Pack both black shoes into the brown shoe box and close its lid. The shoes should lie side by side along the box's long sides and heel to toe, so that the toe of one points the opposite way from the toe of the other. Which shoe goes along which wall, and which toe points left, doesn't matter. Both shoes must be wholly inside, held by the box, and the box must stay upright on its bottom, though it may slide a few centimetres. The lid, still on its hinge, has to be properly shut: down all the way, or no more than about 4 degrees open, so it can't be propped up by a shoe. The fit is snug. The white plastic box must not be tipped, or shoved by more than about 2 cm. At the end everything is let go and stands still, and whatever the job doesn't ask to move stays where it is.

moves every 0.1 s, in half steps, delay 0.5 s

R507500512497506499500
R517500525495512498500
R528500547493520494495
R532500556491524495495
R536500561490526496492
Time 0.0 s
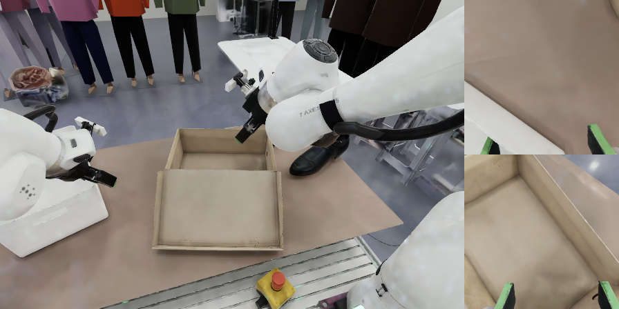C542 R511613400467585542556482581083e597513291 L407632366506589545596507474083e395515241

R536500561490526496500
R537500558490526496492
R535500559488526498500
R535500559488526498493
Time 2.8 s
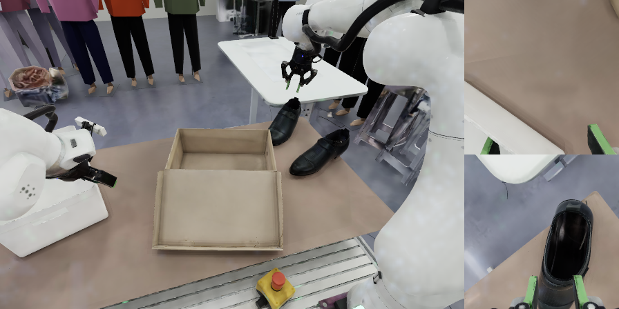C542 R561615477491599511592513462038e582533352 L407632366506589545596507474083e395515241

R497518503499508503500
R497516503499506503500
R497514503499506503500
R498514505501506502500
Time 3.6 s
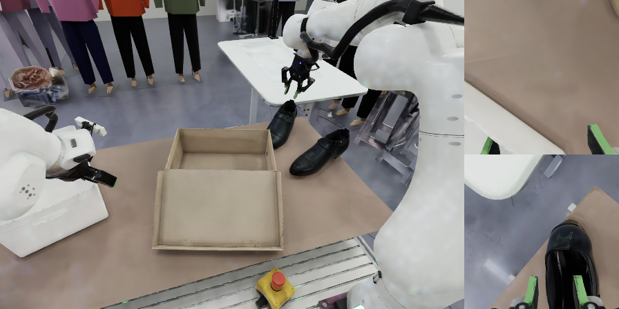C542 R561624481487599510582516446038e582537356 L407632366506589545596507474083e395515241

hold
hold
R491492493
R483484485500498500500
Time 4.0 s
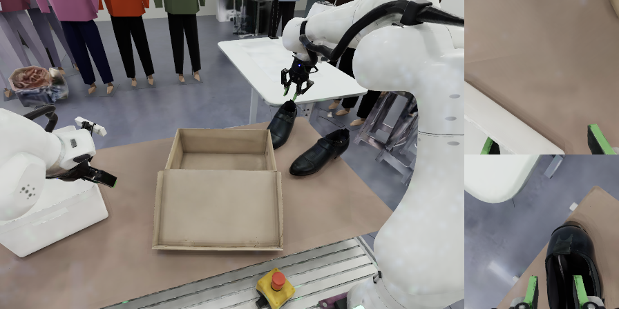C542 R561625481486599510581517444038e582537357 L407632366506589545596507474083e395515241

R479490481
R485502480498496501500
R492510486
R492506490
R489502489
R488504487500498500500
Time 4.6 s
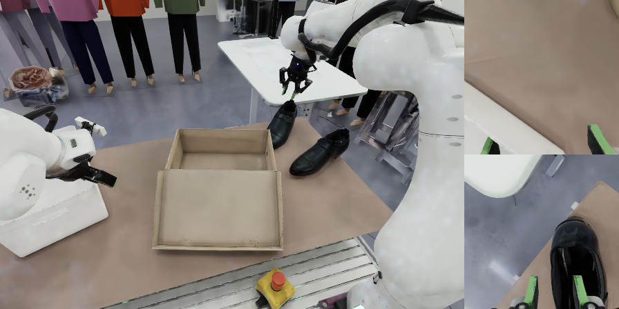C542 R557623479486598510581518445038e581536355 L407632366506589545596507474083e395515241

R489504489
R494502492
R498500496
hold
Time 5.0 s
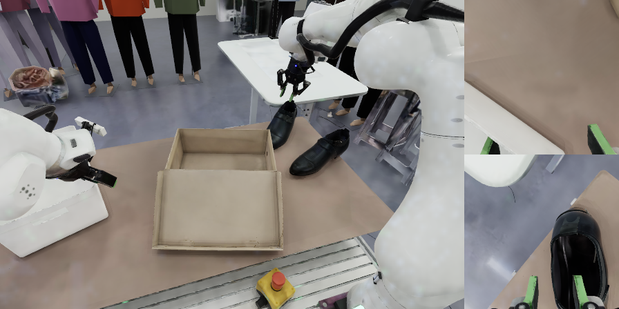C542 R556625477485598509582517446038e581535354 L407632366506589545596507474083e395515241

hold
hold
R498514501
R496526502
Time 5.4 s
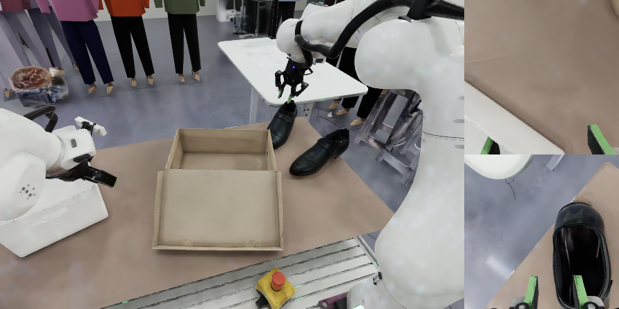C542 R554625475485598509583517446038e580534353 L407632366506589545596507474083e395515241

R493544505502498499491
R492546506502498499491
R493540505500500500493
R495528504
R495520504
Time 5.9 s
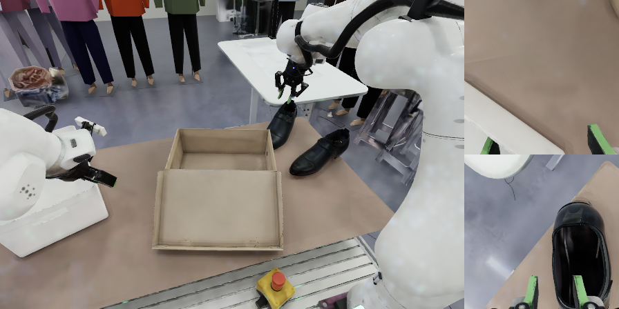C542 R554628475485599509583517446038e580535354 L407632366506589545596507474083e395515241

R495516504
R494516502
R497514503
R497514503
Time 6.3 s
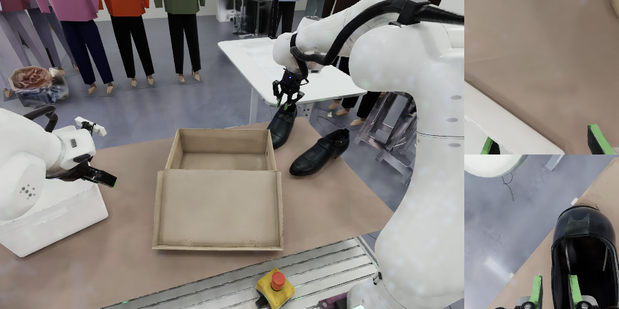C542 R553636476486599509583517447029e579537356 L407632366506589545596507474083e395515241

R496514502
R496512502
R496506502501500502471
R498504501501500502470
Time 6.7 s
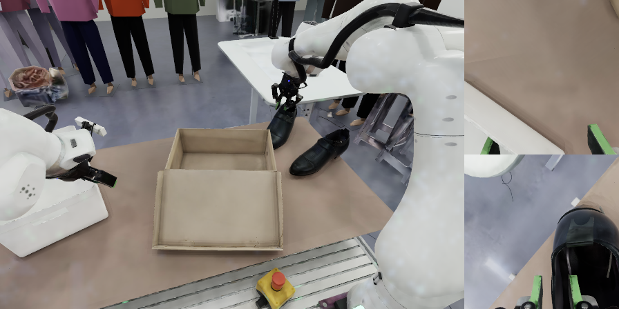C542 R552639476486599509583517447029e579538357 L407632366506589545596507474083e395515241

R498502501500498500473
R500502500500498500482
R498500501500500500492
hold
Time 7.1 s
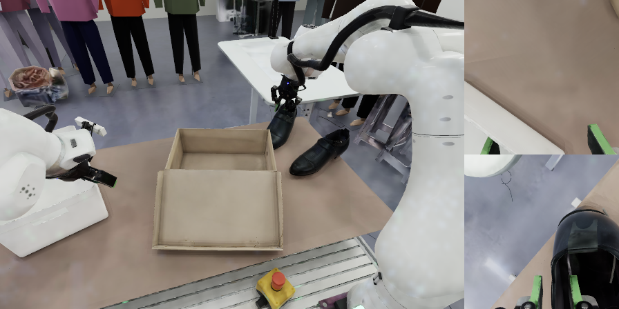C542 R552641477486599509583517446028e578539358 L407632366506589545596507474083e395515241

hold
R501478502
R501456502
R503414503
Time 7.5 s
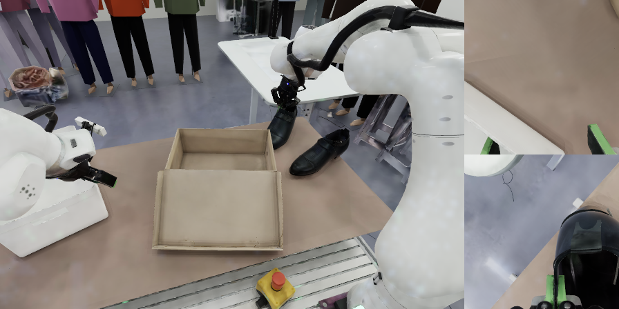C542 R552641477485598510583518447004e578539358 L407632366506589545596507474083e395515241

R504390498
R504384500
R503392501
R503396503
R503392503
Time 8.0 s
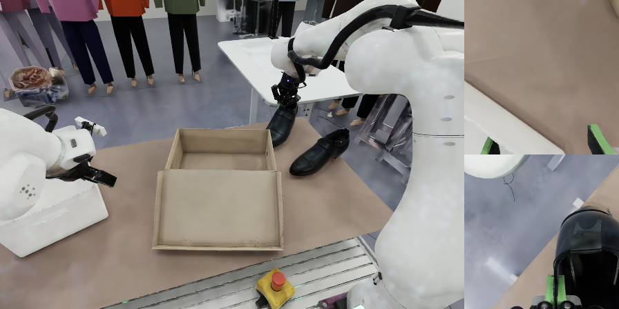C542 R552634478485598510583518447004e579538357 L407632366506589545596507474083e395515241

R503432501
R500480500
R501510502
hold
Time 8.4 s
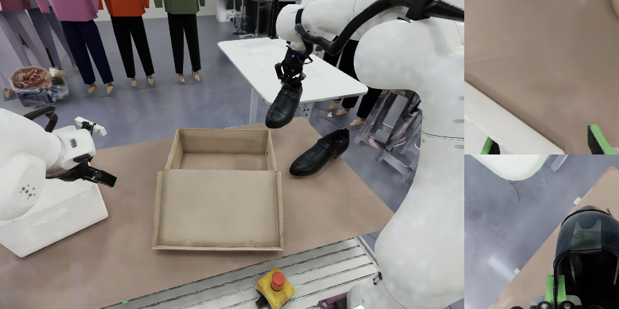C542 R552611478485598510583518447004e580534353 L407632366506589545596507474083e395515241

R500488500
R499492498
hold
hold
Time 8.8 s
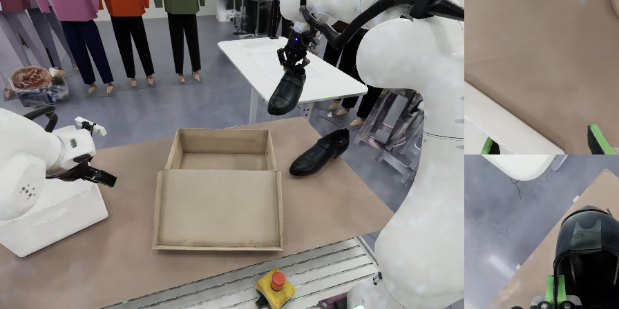C542 R553604478485599509583517447004e580534353 L407632366506589545596507474083e395515241

hold
hold
R493498488500504500496
R486496476500510500496
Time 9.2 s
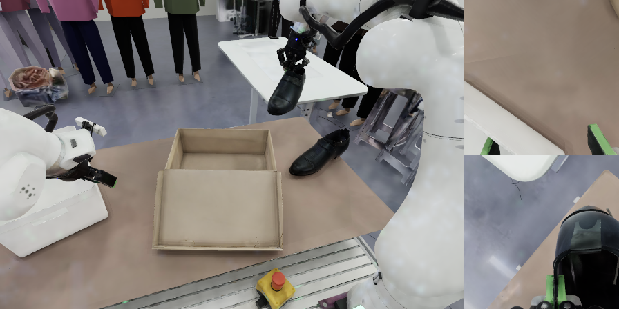C542 R553602478485598509583517447004e580533352 L407632366506589545596507474083e395515241

R474494452500518500496
R470492439502522499496
R471494434502522499496
R470494437500522500496
R470496439500524500496
R471496440502522499496
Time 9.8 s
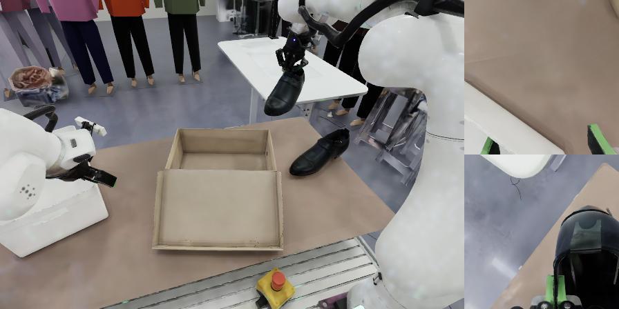C542 R549602474486598510578517440004e580530348 L407632366506589545596507474083e395515241

R470494437502522499496
R470494437500524500496
R471494440500522500496
R471496440500522500496
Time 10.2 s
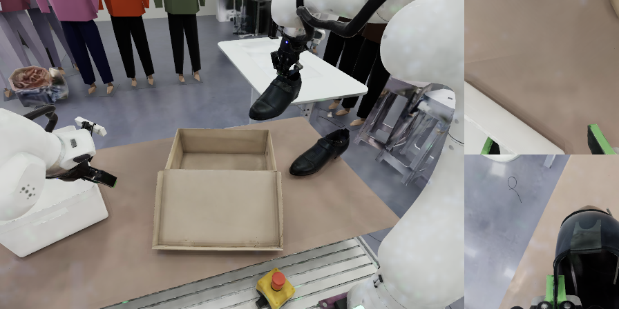C542 R542600460488599512567517428004e580523336 L407632366506589545596507474083e395515241

R470494439500524500496
R469492439502522499496
R469492439502522499496
R470494439500524500496
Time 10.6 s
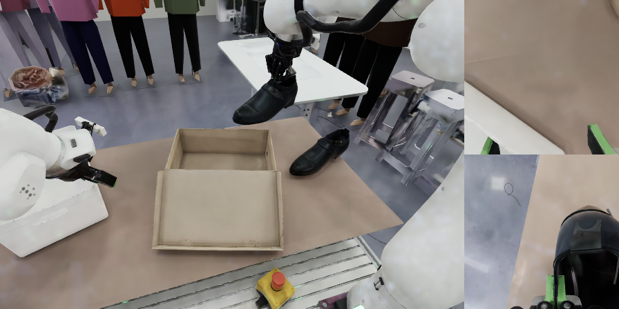C542 R535599447490599514554517418004e582518325 L407632366506589545596507474083e395515241

R471496440500524500496
R469494439500522500496
R470494439500522500496
R470492439500522500496
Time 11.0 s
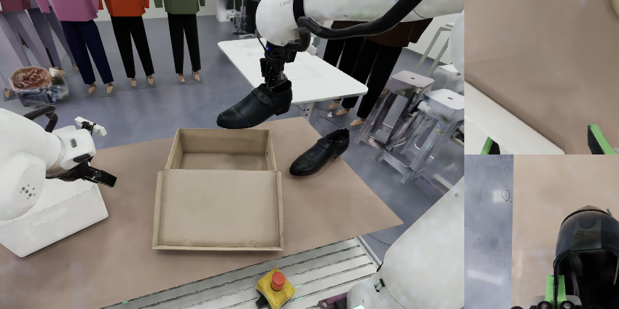C542 R528597435493598516539517409004e584515317 L407632366506589545596507474083e395515241

R470494439499518498496
R470494437499518498496
R470494439500518500496
R472506442502516499496
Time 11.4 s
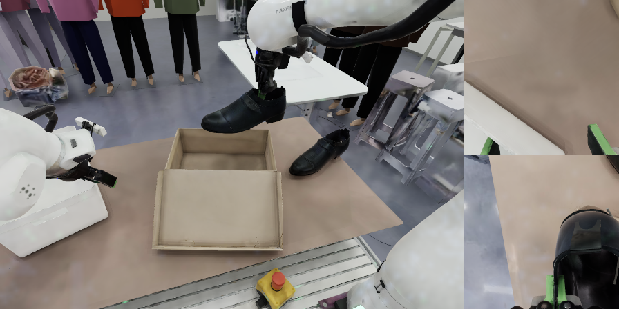C542 R521596422496599517522517404004e586514309 L407632366506589545596507474083e395515241

R475520443500516500496
R479544459500512500496
R485556474501506502496
R496566491
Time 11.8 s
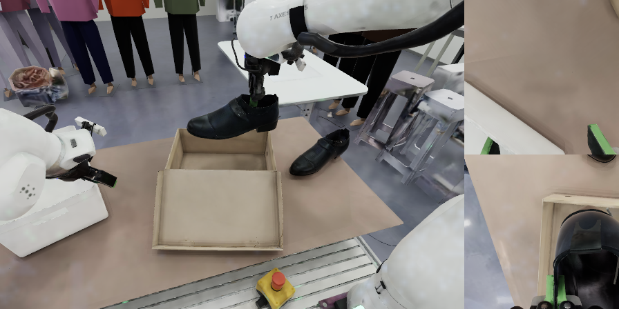C542 R514595409499599517508517402004e587513304 L407632366506589545596507474083e395515241

R498570496
R497568499
R498568494
R499566492
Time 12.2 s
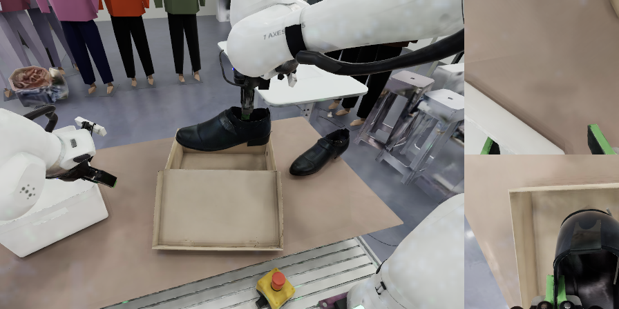C542 R510602400500599517500517401004e588513301 L407632366506589545596507474083e395515241

R501566491
R500562494
R498552496
R499540498
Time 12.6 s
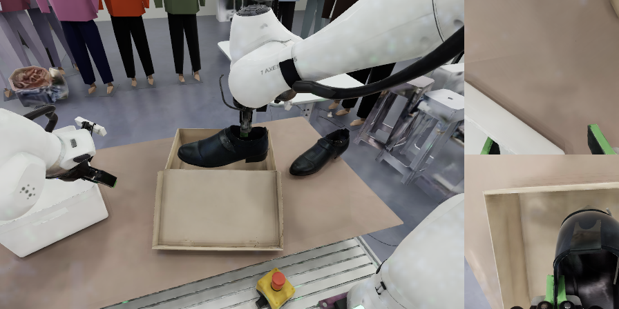C542 R509617399500599517500517401004e586513304 L407632366506589545596507474083e395515241

R500530500
R499524498
R499522498
R500514500
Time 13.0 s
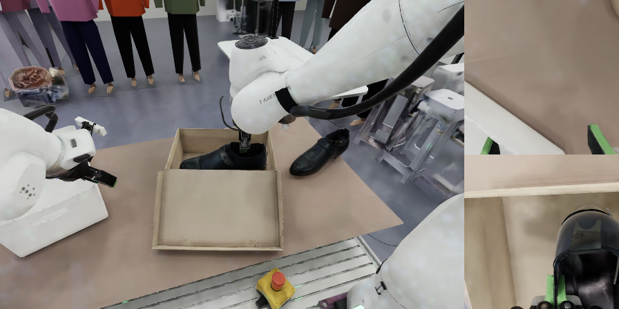C542 R509630397500599517500517401004e583514307 L407632366506589545596507474083e395515241

R500512500
R500512500
R500514500
R500516500
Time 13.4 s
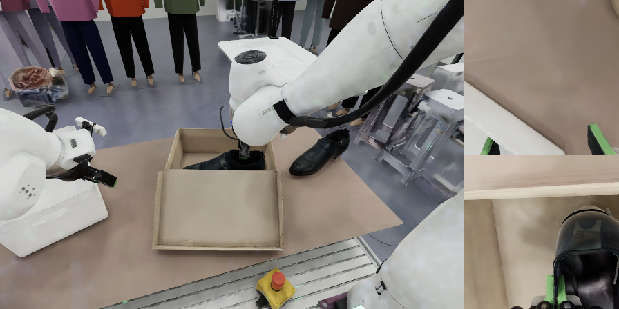C542 R509636396500599517500517401004e581514309 L407632366506589545596507474083e395515241

R500514500
R500508500
hold
hold
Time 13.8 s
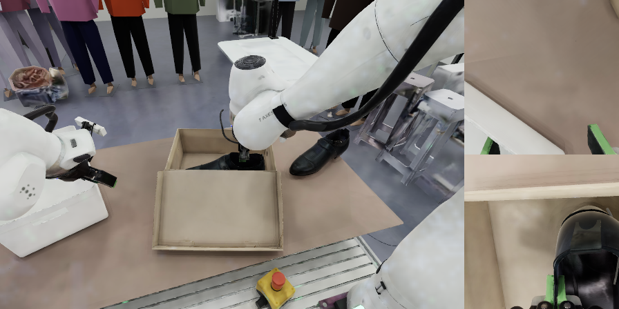C542 R509638396500599517500517401004e581514311 L407632366506589545596507474083e395515241

hold
R501500502500502500518
R501498502500502500518
R500498500500500500517
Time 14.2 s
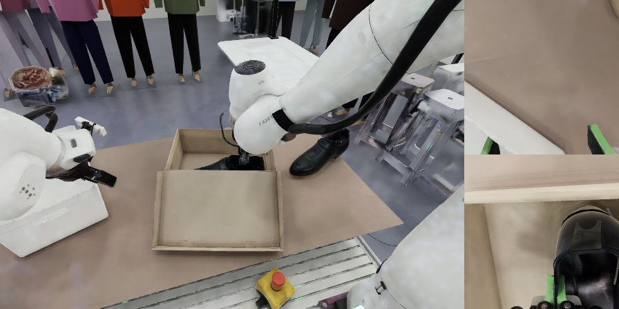C542 R509640396500599517500517401004e580515312 L407632366506589545596507474083e395515241

R503502497499500498508
R503502497
hold
hold
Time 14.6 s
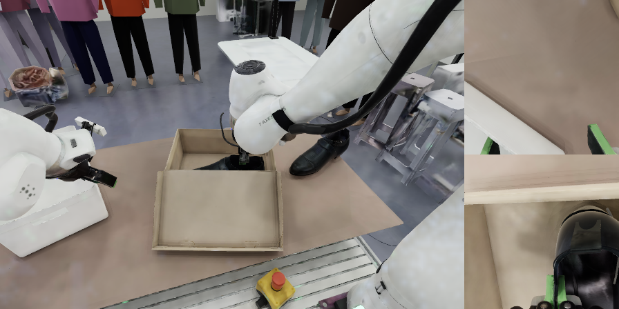C542 R509640396500598517499517402014e580515311 L407632366506589545596507474083e395515241

hold
R500476496
R501452491
R511414491
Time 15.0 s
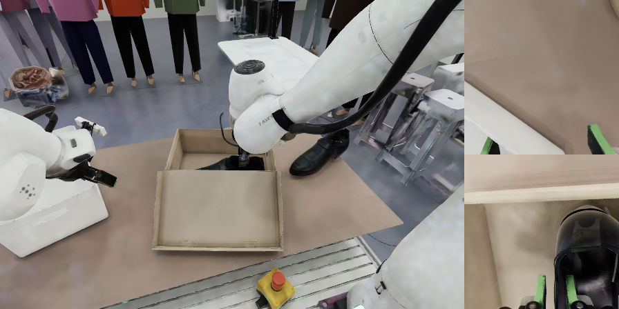C542 R509640396500599517499517401022e580514311 L407632366506589545596507474083e395515241

R524398495
R542404507498498501500
R552424515500496500500
R559458521501492502500
R558476519501490502500
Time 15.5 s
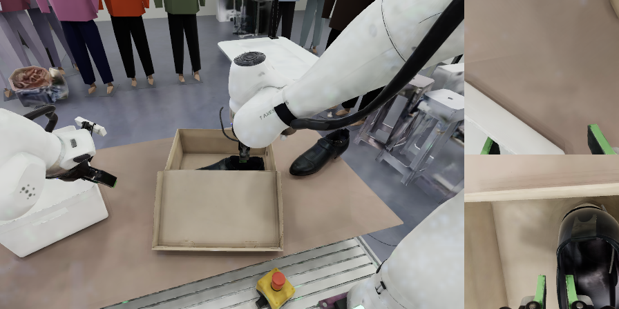C542 R510630395501598518499518402022e584514306 L407632366506589545596507474083e395515241

R561492518501490502500
R560498521503488501500
R564504524503488501505
R565504525503488501505
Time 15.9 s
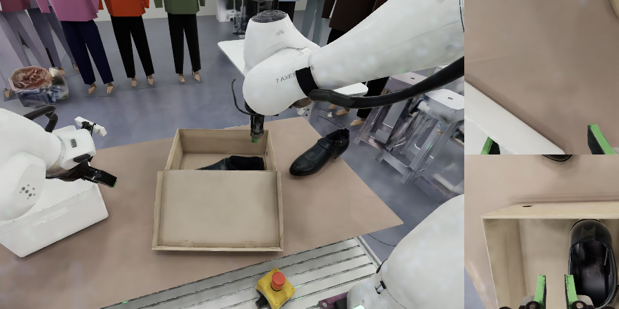C542 R520613398500598519502519402022e591513296 L407632366506589545596507474083e395515241

R564504524503488501500
R563502522505486502500
R563504522505486502500
R563504522503488501500
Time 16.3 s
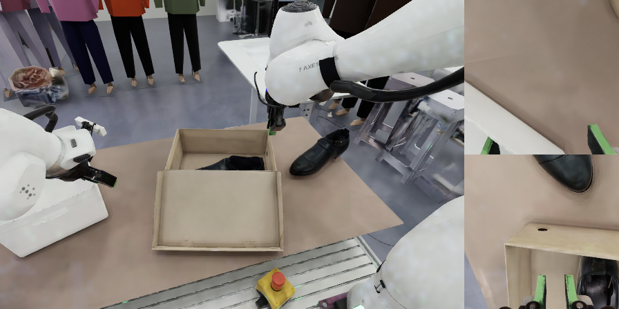C542 R534612403499598520510520402023e596513292 L407632366506589545596507474083e395515241

R561504522503488501500
R563504526503488501500
R564504524503488503500
R563504522503486503505
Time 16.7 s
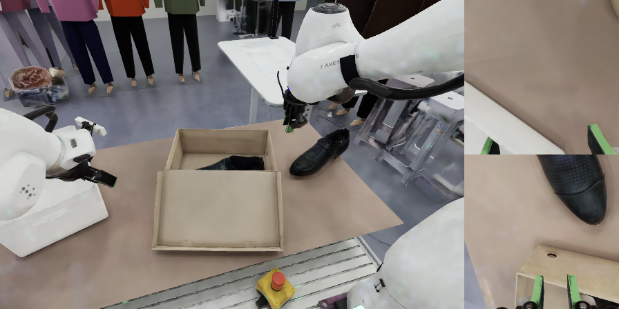C542 R548612408496597522519523404027e599513290 L407632366506589545596507474083e395515241

R561504522503486503505
R563504522503488503500
R562504524503488503500
R562504524503488501500
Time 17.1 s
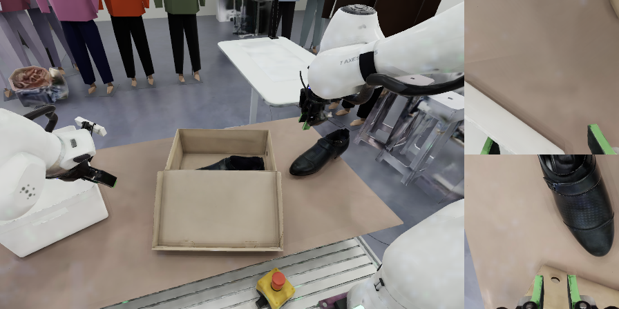C542 R562613413494597524527524407027e602514289 L407632366506589545596507474083e395515241

R560504525503488501500
R559506528503488503500
R559510528503486503500
R534508519501492502500
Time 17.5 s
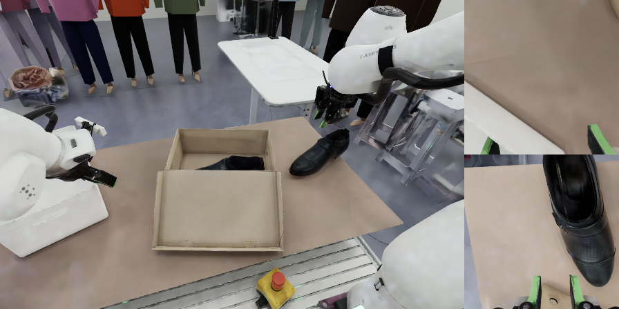C542 R576613417490596525535527410032e604514290 L407632366506589545596507474083e395515241

R518518518501492502500
R515528520502488504500
R527532524503490503500
R510526520503494501500
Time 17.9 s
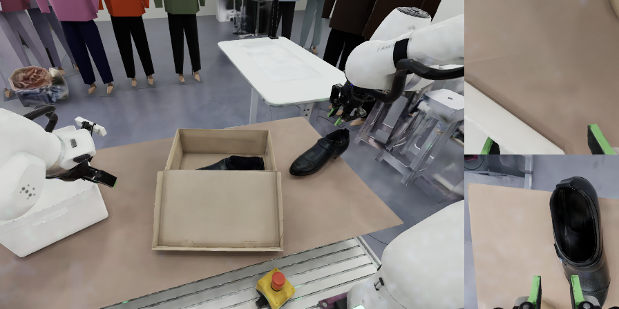C542 R589614422488596527543529415032e606514292 L407632366506589545596507474083e395515241

R492522512501496502500
R493524509
R499520509501496502500
R496514506
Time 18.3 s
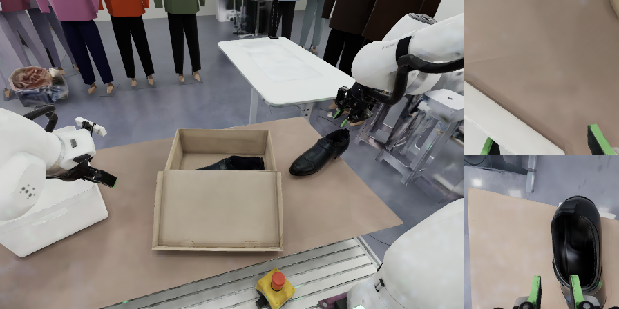C542 R595619425485595527548531418032e606514297 L407632366506589545596507474083e395515241

R496514506
R497516508502498499500
R497518508
R498512505
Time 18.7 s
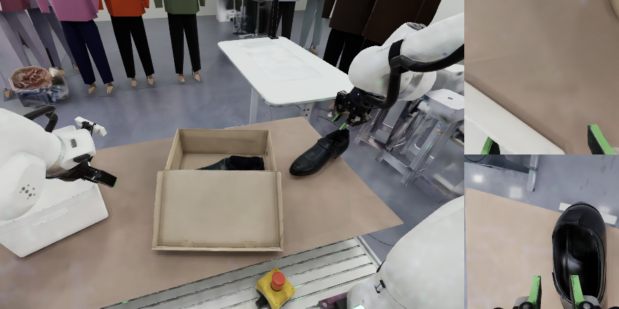C542 R594623427484595527550531419032e605513301 L407632366506589545596507474083e395515241

R499504503
hold
hold
R497512503
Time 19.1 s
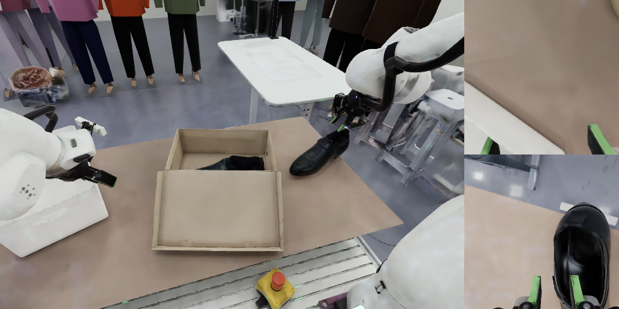C542 R593625428483595527551532420032e604513303 L407632366506589545596507474083e395515241

R495524509
R493542514
R492546516
R493540514
R494528511
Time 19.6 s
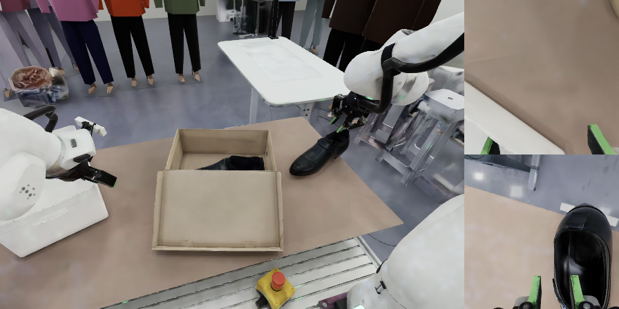C542 R593626428483595527551532420032e602513306 L407632366506589545596507474083e395515241

R497522508
R497518508
R499516507
R499514507
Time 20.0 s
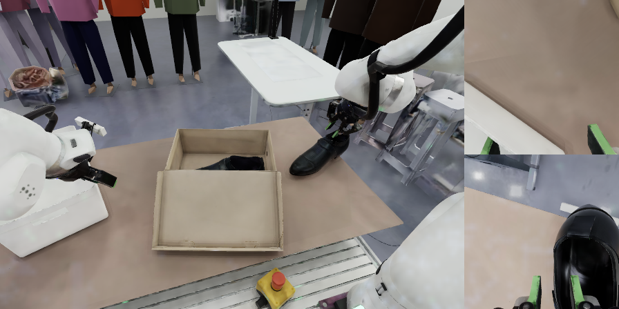C542 R591635430483595527551532420032e599514312 L407632366506589545596507474083e395515241

R499514507
R499516507
R498512505
R500506504500500500468
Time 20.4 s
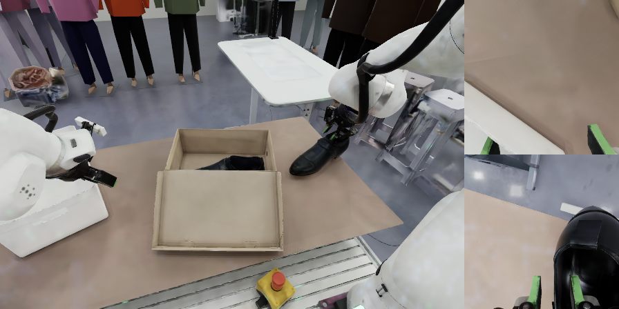C542 R590638431483595527551532420032e596514316 L407632366506589545596507474083e395515241

R502502504500500500468
R501502502500500500470
R500504500500500500480
R501502502500500500489
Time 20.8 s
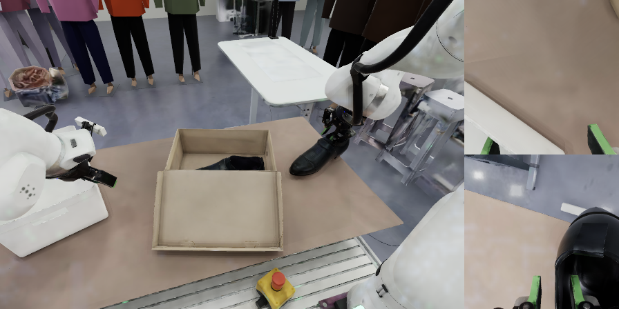C542 R590641432483595527551532420032e594515318 L407632366506589545596507474083e395515241

hold
hold
hold
R502480499
